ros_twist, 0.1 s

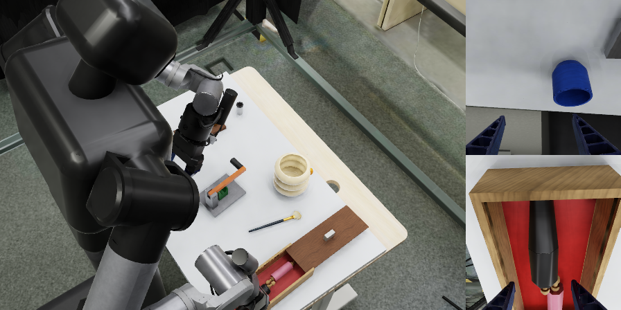R 180 -285 64, 28 2 -96, -7 100 0, 48. L 187 126 68, -48 -9 -87, 19 -98 0, 61. Camera -134 -641 1369, 32 47 -83, 83 -56 0

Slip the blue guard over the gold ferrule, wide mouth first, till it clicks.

right_twist: {linear: {x: 0.000, y: 0.000, z: 0.000}, angular: {x: 0.00, y: 0.00, z: 0.00}}
right_gripper: {position: 0.047}
left_twist: {linear: {x: 0.028, y: -0.067, z: -0.023}, angular: {x: -0.02, y: 0.04, z: 0.82}}
left_gripper: {position: 0.062}
